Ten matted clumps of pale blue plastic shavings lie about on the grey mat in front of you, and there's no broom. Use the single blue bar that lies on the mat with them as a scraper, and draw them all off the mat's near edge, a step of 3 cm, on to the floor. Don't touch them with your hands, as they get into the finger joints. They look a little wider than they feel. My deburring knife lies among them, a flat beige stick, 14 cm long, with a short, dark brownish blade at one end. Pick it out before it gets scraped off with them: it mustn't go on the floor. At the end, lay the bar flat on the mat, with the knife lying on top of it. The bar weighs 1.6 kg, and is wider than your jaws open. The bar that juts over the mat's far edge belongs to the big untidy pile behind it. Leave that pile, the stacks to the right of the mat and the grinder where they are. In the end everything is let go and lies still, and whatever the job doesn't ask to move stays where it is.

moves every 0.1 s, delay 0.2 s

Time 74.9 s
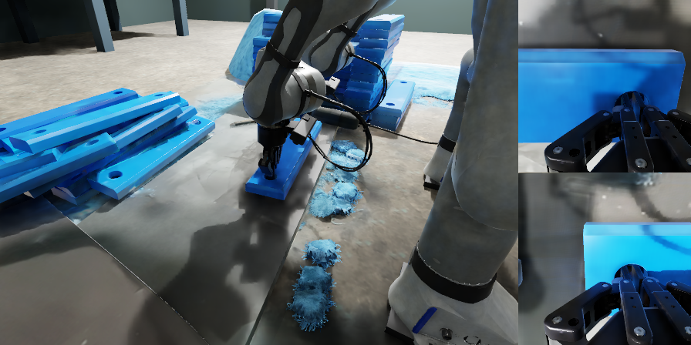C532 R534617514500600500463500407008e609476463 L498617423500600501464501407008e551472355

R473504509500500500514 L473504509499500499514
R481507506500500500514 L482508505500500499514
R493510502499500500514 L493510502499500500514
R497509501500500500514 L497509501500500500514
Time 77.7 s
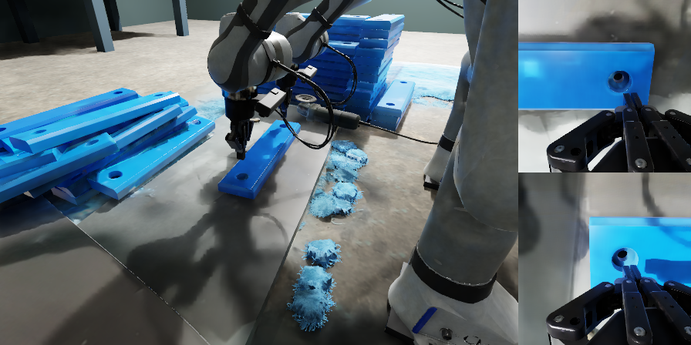C532 R519606520500600500466500406004e603480465 L484595423496600503463501407002e558469348

R474499520500485500494 L512453454504501509494
R469504524500481500488 L513453454504501509488
R462506530499477499491 L512452455504500509490
R458506532499475499500 L512452454504500509500
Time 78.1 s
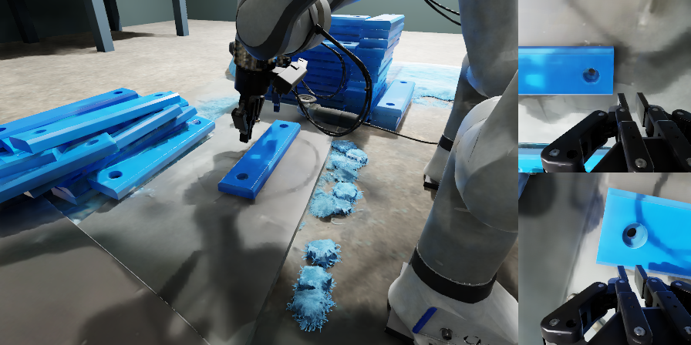C532 R510604527500600501487501401007e599485469 L488574406484598509462502408006e585466331

R457504532499476499500 L512453454504501509500
R460504530499477500500 L512453454504501509500
R467503525499480500494 L510457458503500508494
R473503521499484500514 L510462462502500507514
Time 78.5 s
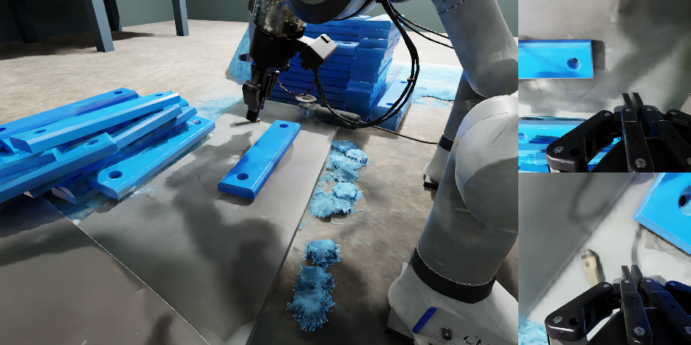C532 R493607539500600500523500403006e589499478 L493553388471594516461503408006e610474315

R482502513500489499500 L506475474501500505500
R486501509500493499500 L503484481501500503500
R494500505500497500494 L501495491500500501494
R498500502499499500486 L500499496499500501486
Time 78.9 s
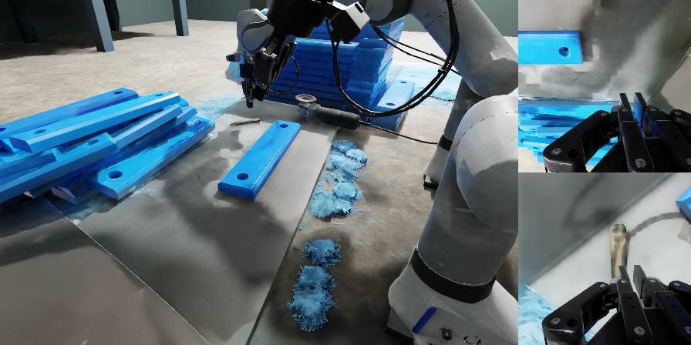C532 R485607546501600500539500408021e584510483 L496541377464591519460503408020e624485306

R501501500499500500487 L500500498499499501488
hold
L499500498
L499501498
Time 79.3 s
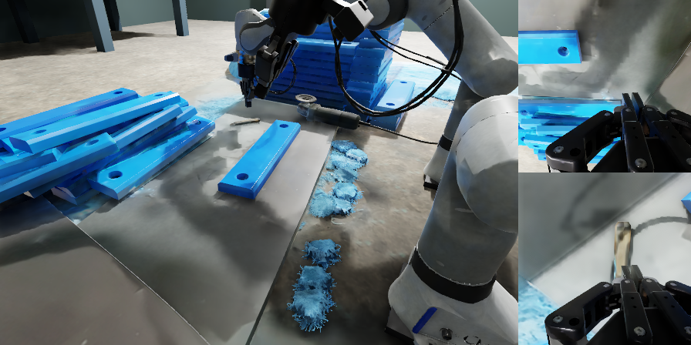C532 R485607546501600500540500408006e583512484 L496541376464591519460503408006e625486306

hold
hold
hold
hold
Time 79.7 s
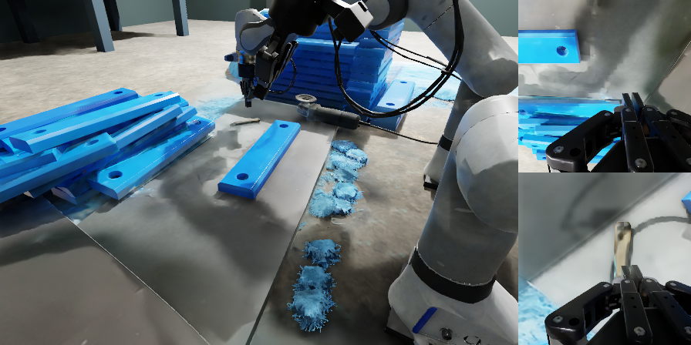C532 R485608546501600500540500408006e583513484 L496541376463591519461503408006e625486306

hold
R500507500500500500540 L500500500500500500540
R499514500500500500540 L500500500500500500540
R498521500500500500537 L500500500500500500540
R497523500500500501528 L500500500500500500540
R498523500500500501520 L500500500500500500540
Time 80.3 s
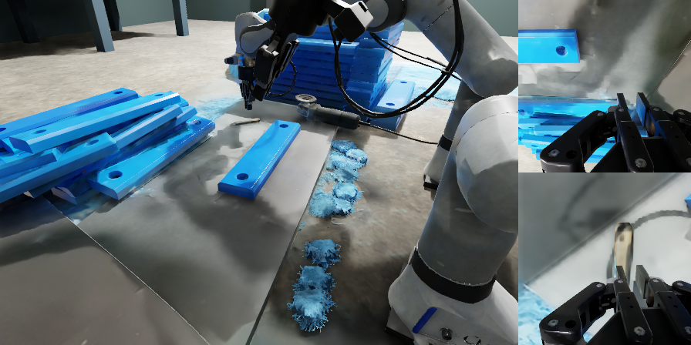C532 R484613546501600500540499408027e582515485 L496541376463591519461503408027e625486306

R499523500501500500511 L500500500500500500540
R500519500 L500500500500500500540
R499514500 L500500500500500500534
R499510501 L500500500500500500524
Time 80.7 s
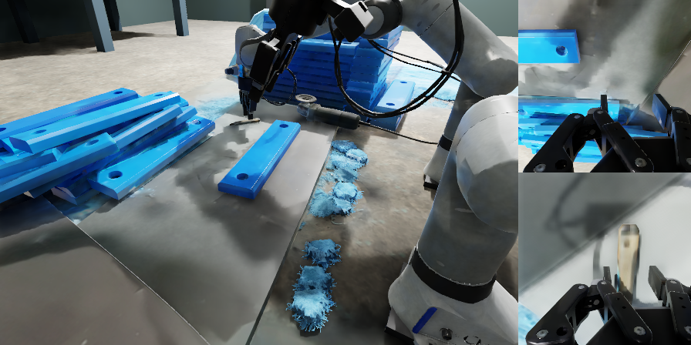C532 R484622546501600500540499408047e581519485 L496541376463591519461503408063e625486306

R500510501 L500500500500500500515
R500507501 L500500500500500500506
R500502501
hold
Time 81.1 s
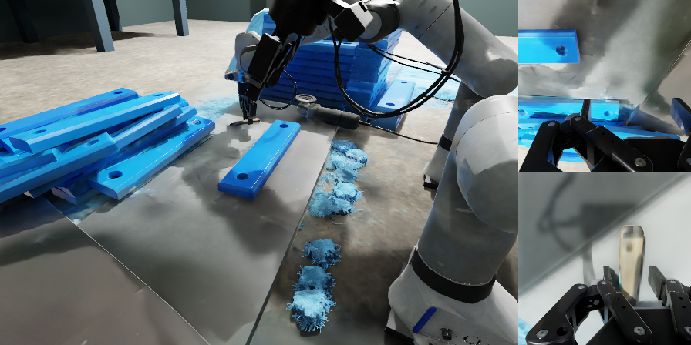C532 R484626546501600500540500408047e580521486 L496541376463591519461503408087e625486306

hold
hold
hold
R501500500500500500460
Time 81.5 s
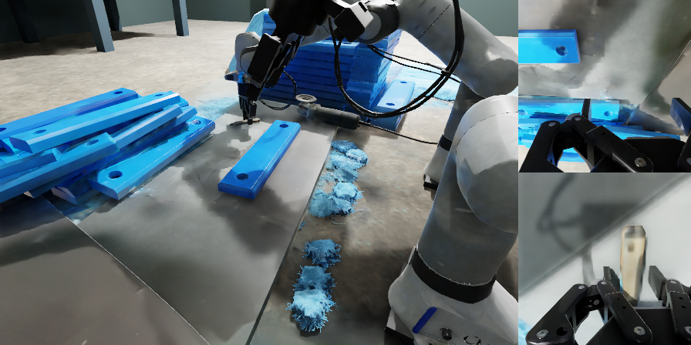C532 R484626546501600500540500408047e580521486 L496541376463591519461503408087e625486306

R500500500500500500460
R500500500500500500460
R499500500500500500466
R500500500500500500476
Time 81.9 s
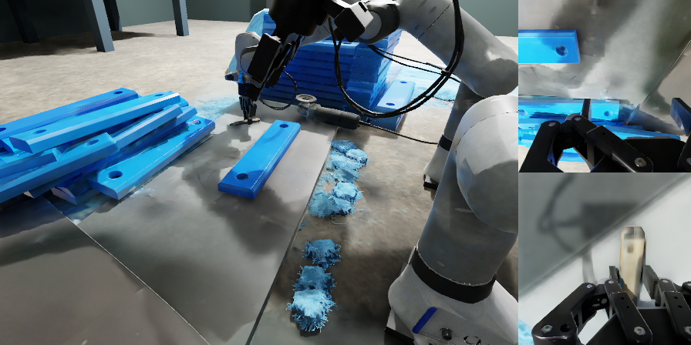C532 R484626546501600500540500408025e580521486 L496541376463591519461503408087e625486306

R500500501500500500476
R500491500500500500476
R499481500
R501465497500499500490
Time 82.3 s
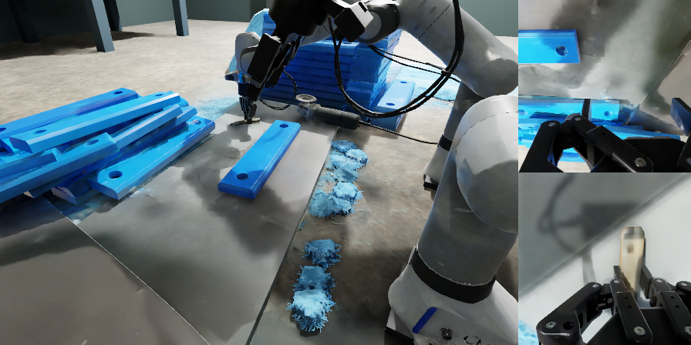C532 R484625546501600500540500408025e581520485 L496541376463591519461503408087e625486306

R503457495
R508464485499495500490
R511476477499491500490
R516490460500486500490
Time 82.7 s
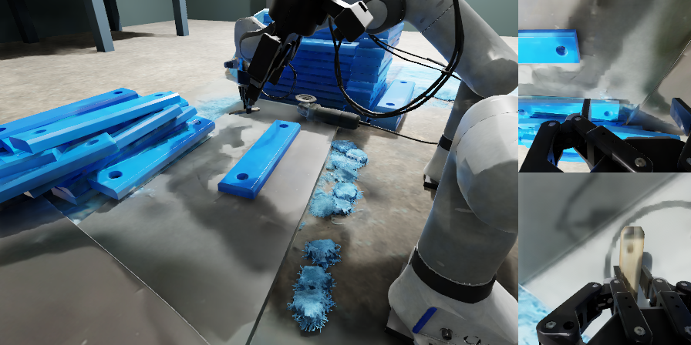C532 R484609544500600500543500410025e583511483 L496541376463591519461503408087e625486306

R520495450501482500490
R525497438500479500490
R527497438500478501490
R527497438500477501490
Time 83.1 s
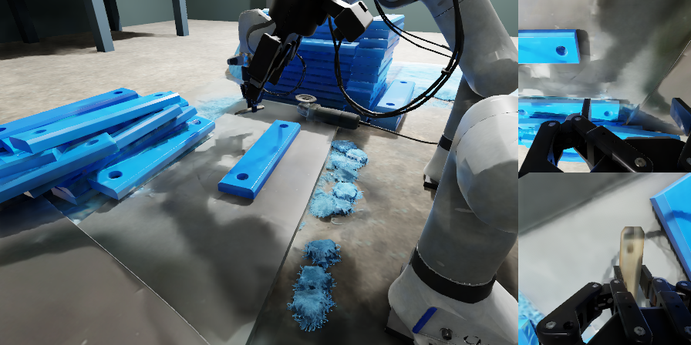C532 R492606525501600500564499423024e590496475 L496541376463591519461503408087e625486306

R527496437500477501490
R524496441500479500490
R523497447500481500490
R517501462500486500490
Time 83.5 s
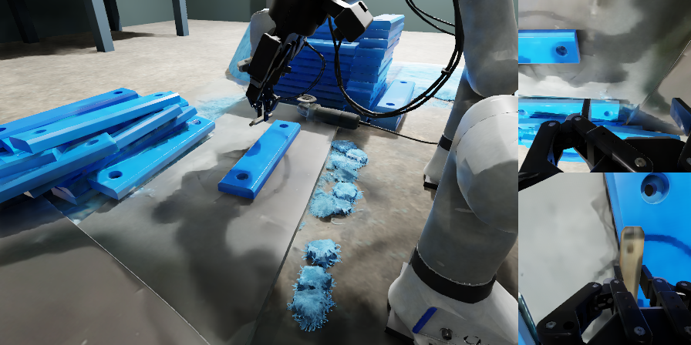C532 R502605499500600500586499448024e600483467 L496541376463591519461503408087e625486306

R512504472500490501490
R506515488500495501490
R503524494
R500526499
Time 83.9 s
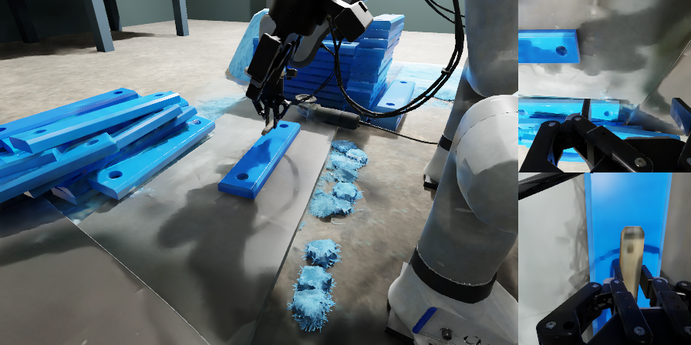C532 R507607486500600500593500462024e604479463 L496541376463591519461503408087e625486306

R498522501
R499512501
R499507500
R499503500
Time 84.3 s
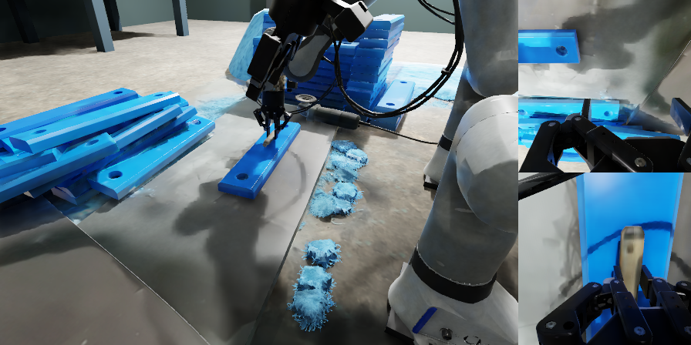C532 R507616486500600499593500462024e601481464 L496541376463591519461503408087e625486306

hold
hold
hold
hold
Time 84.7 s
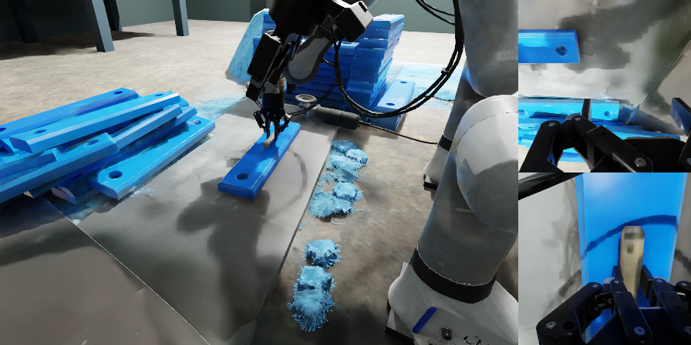C532 R507617486500600500593500462024e600482464 L496541376463591519461503408087e625486306

hold
R500500500500499500540
R500500500500499500540
R500499500500500500540
R500500499500500500540
R500490499500500500540
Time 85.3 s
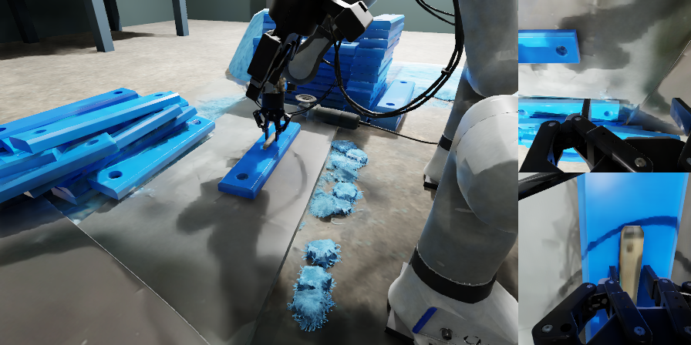C532 R507617486500600500593500463043e600481464 L496541376463591519461503408087e625486306

R500481499500500500537
R504461500500501499528
R507450500500502499519
R519444502500507500510
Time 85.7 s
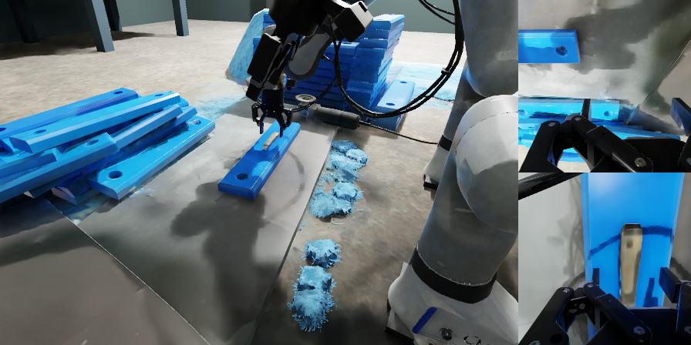C532 R507609486500600500593500462078e605478462 L496541376463591519461503408087e625486306

R530447503499511500500
R538456503499513500500
R537461503499513500500
R527474501500509500500
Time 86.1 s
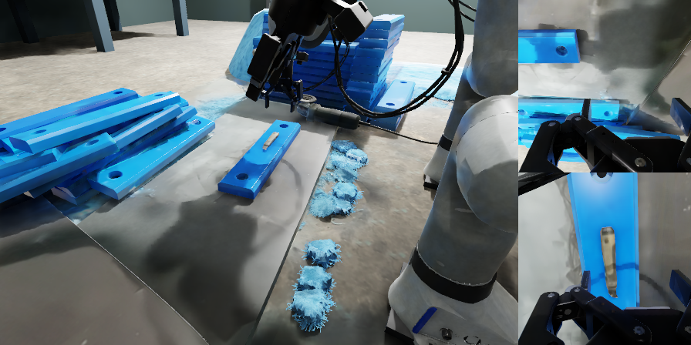C532 R517587488500600500586500450088e619471457 L496541376463591519461503408087e625486306

R519483501500506500500
R507494500499503500500
R503499500
hold
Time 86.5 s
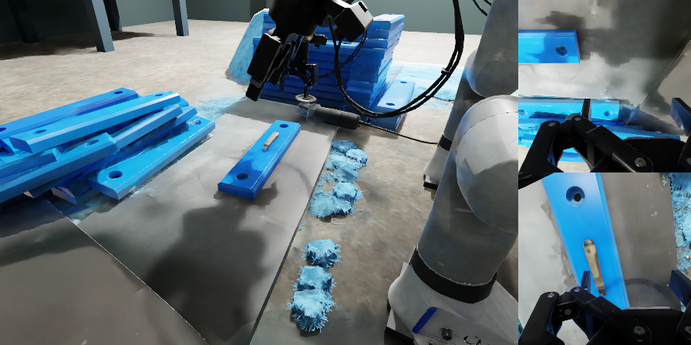C532 R525579489500600501581500441088e629467453 L496541376463591519461503408087e625486306

hold
hold
hold
hold
hold
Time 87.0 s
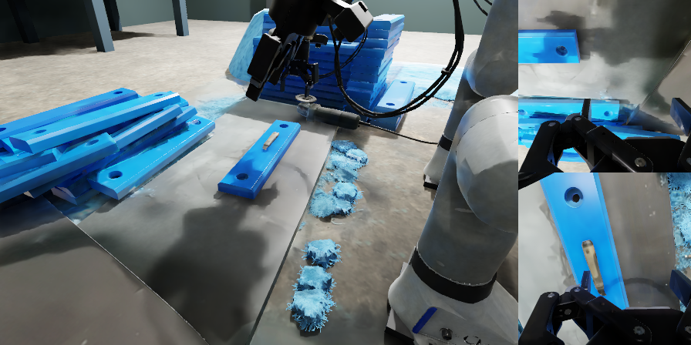C532 R525579489500600500581500441088e629467453 L496541376463591519461503408087e625486306

hold
hold
hold
hold
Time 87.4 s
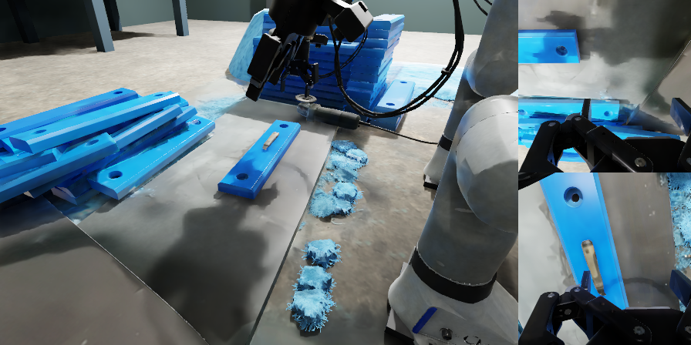C532 R525579489500600500581500441088e629467453 L496541376463591519461503408087e625486306

hold
hold
hold
hold
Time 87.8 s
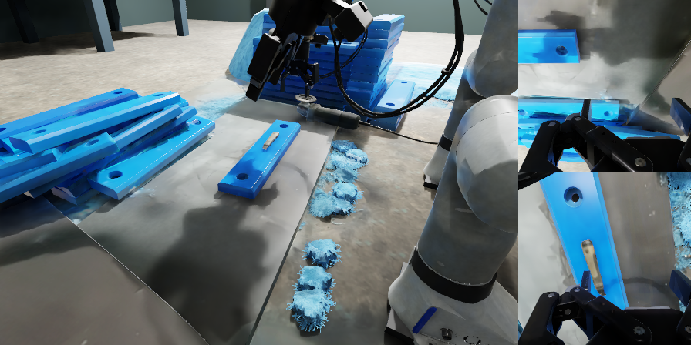C532 R525579489500600500581500441088e629467453 L496541376463591519461503408087e625486306

done
